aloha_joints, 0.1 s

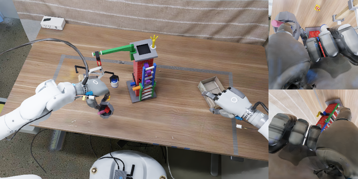R joints -79 -68 32 -92 -38 61 -5, 463 -329 275, 47 26 -84, -65 -54 -53, 59, tips -56 -128 236, -53 -199 236, -20 -143 134, 1 -143 131, 21 -149 124. L joints 32 72 21 -145 17 16 -58, 410 126 249, -7 15 -99, 93 -34 -11, 10, tips -61 155 216, -61 174 217, -32 149 122, -11 151 120, 9 156 112. Camera 32 -62 1116, 47 6 -88, 12 -99 0
[0.562, 1.264, 0.364, -2.538, 0.289, 0.288, -1.019, 0.11, -0.061, 0.155, 0.216, -0.061, 0.174, 0.217, -0.032, 0.149, 0.122, -0.011, 0.151, 0.120, 0.009, 0.156, 0.112, -1.380, -1.190, 0.565, -1.606, -0.669, 1.070, -0.096, 0.62, -0.056, -0.128, 0.236, -0.053, -0.199, 0.236, -0.020, -0.143, 0.134, 0.001, -0.143, 0.131, 0.021, -0.149, 0.124]

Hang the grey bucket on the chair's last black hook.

[0.664, 1.396, 0.146, -2.552, 0.178, 0.343, -1.016, 0.00, -0.061, 0.155, 0.216, -0.061, 0.174, 0.217, -0.032, 0.149, 0.122, -0.011, 0.151, 0.120, 0.009, 0.156, 0.112, -1.380, -1.190, 0.565, -1.606, -0.669, 1.070, -0.096, 0.65, -0.056, -0.129, 0.236, -0.053, -0.199, 0.236, -0.020, -0.142, 0.135, 0.001, -0.143, 0.131, 0.021, -0.149, 0.124]
